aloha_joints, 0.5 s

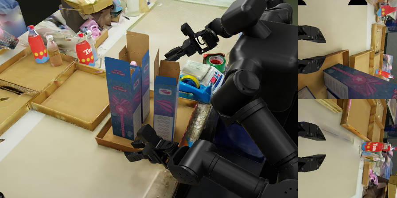R joints 17 -76 6 -132 -77 22 -30, 465 -269 112, 76 20 -62, 29 -96 5, 41. L joints 61 25 42 -151 54 40 1, 310 339 108, 78 -11 -61, -6 -99 10, 40. Camera -105 940 1015, 37 -65 -67, -87 -49 0
[1.060, 0.433, 0.741, -2.633, 0.943, 0.697, 0.023, 0.37, 0.304, -1.318, 0.105, -2.312, -1.336, 0.391, -0.517, 0.38]

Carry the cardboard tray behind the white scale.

[1.096, 0.350, 0.609, -2.727, 0.944, 0.688, 0.214, 0.37, -0.220, -0.778, 0.515, -2.245, -1.253, 0.761, -0.885, 0.37]
